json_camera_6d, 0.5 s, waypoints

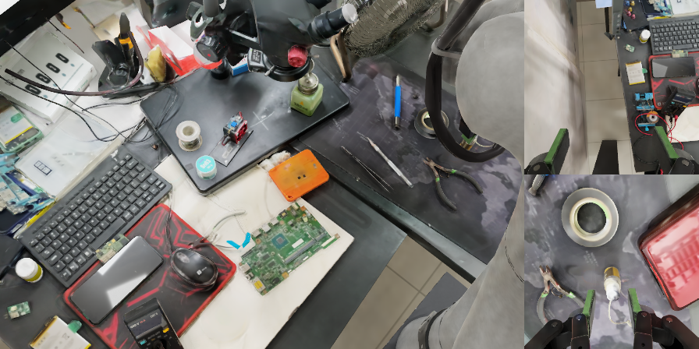R 429 -87 1037, 1 46 89, 83 -50 24, 41. L -318 279 499, -36 12 93, 70 -63 35, 91. Camera 958, 0 -45 -89
{"right": {"position": [0.429, -0.087, 1.037], "rotation": [-0.556, -0.735, 0.388, 0.831, -0.499, 0.244], "gripper": 0.041}, "left": {"position": [-0.318, 0.279, 0.499], "rotation": [-0.620, -0.771, -0.141, 0.698, -0.625, 0.350], "gripper": 0.091}}

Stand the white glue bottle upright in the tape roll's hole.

{"right": {"position": [0.429, -0.077, 1.061], "rotation": [-0.556, -0.743, 0.373, 0.831, -0.496, 0.250], "gripper": 0.038}, "left": {"position": [-0.318, 0.279, 0.499], "rotation": [-0.620, -0.771, -0.141, 0.698, -0.625, 0.350], "gripper": 0.091}}
